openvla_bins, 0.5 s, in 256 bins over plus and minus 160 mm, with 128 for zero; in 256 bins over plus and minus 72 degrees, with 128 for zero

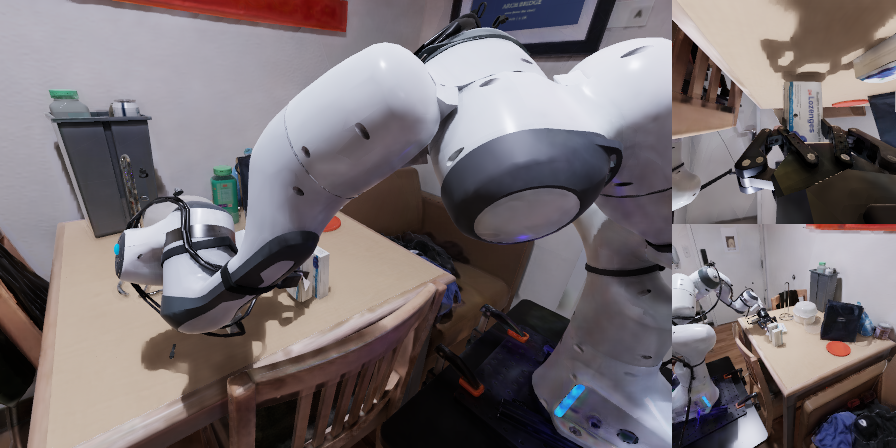R -90 101 707, 64 17 75, -66 -37 65, 59. Camera 481, 6 -91 -42

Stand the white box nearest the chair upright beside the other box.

128 128 128 128 128 128 139
